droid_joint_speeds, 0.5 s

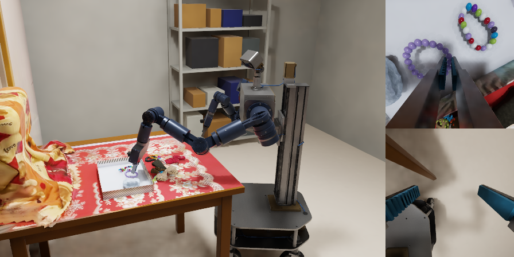R joints 115 -65 59 131 29 -120 -132, 390 -434 -82, 33 -1 -95, -3 -100 0, 92. L joints -154 -82 119 -59 -28 97 -12, 714 430 34, 30 -4 -95, -13 -99 0, 8. Torso joints 403. Base. Head 28 41. Camera 321 2013 846, 6 -94 -34, -100 -6 0

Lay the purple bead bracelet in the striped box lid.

[0.00, 0.00, 0.00, 0.00, 0.00, 0.00, 0.00, 0.00, 0.04, 0.01, 0.00, -0.02, 0.01, -0.02, 0.00, 0.71, 0.000, 0.000, 0.000, 0.000, 0.00, 0.00]
